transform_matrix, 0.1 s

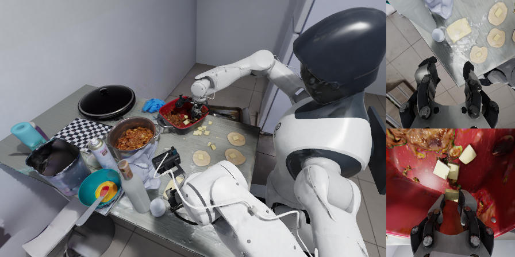R 550 -162 309, 17 -2 -99, -5 -100 1, 27. L 383 384 528, 42 -27 -87, -55 -84 -1, 51. Camera 265 591 1045, 25 -65 -71, -93 -36 0
right matrix: 0.984 -0.045 0.170 0.550 -0.043 -0.999 -0.018 -0.162 0.171 0.010 -0.985 0.309; gripper: 0.027
left matrix: 0.726 -0.547 0.416 0.383 -0.478 -0.837 -0.266 0.384 0.494 -0.006 -0.870 0.528; gripper: 0.051

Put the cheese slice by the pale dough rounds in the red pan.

right matrix: 0.985 -0.053 0.165 0.551 -0.051 -0.999 -0.011 -0.164 0.165 0.003 -0.986 0.291; gripper: 0.050
left gripper: 0.050
